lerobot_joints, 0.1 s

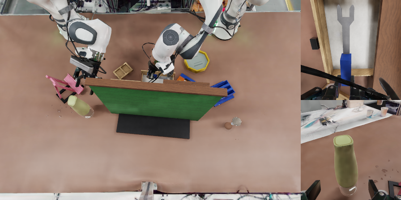R joints 10 3 26 -140 -85 130 134, 513 -327 192, 70 -39 -59, -49 -87 0, 85. L joints -42 23 -11 -118 -16 152 -121, 381 6 112, -3 -27 -96, 99 -13 1, 17. Camera 870 30 1042, -34 -1 -94, 0 100 -2
{"right_j1.pos": 10.3, "right_j2.pos": 2.8, "right_j3.pos": 25.9, "right_j4.pos": -139.9, "right_j5.pos": -85.3, "right_j6.pos": 130.3, "right_j7.pos": 134.1, "right_grip.pos": 100, "left_j1.pos": -42.2, "left_j2.pos": 23.0, "left_j3.pos": -10.7, "left_j4.pos": -118.1, "left_j5.pos": -16.0, "left_j6.pos": 152.5, "left_j7.pos": -120.7, "left_grip.pos": 20}

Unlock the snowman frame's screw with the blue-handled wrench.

{"right_j1.pos": 6.1, "right_j2.pos": -9.6, "right_j3.pos": 21.9, "right_j4.pos": -144.7, "right_j5.pos": -70.8, "right_j6.pos": 145.0, "right_j7.pos": 110.3, "right_grip.pos": 100, "left_j1.pos": -44.1, "left_j2.pos": 23.9, "left_j3.pos": -9.8, "left_j4.pos": -112.7, "left_j5.pos": -6.7, "left_j6.pos": 137.5, "left_j7.pos": -118.2, "left_grip.pos": 0}
